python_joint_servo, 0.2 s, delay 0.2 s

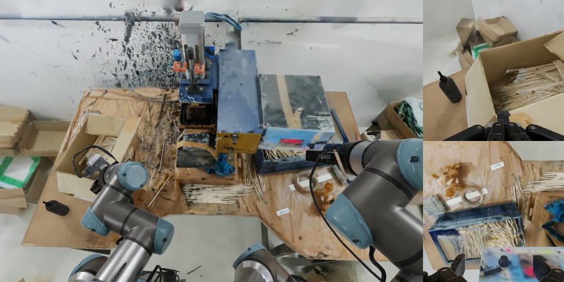R joints 45 -126 110 -94 -69 -41, 376 -287 418, 48 2 -88, 0 100 2, 87. L joints 69 -117 138 -110 -46 -263, 365 432 207, 23 66 -72, 89 -44 -11, 1. Camera 77 16 996, 50 2 -87, 4 -100 0
right.servo_j([0.783, -2.203, 1.919, -1.642, -1.213, -0.709])
right.gripper.move(0.087)
left.servo_j([1.199, -2.035, 2.412, -1.919, -0.801, -4.591])
left.gripper.move(0.001)

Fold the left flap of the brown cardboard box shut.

left.servo_j([1.023, -1.997, 2.613, -1.795, -0.729, -5.217])
left.gripper.move(0.000)
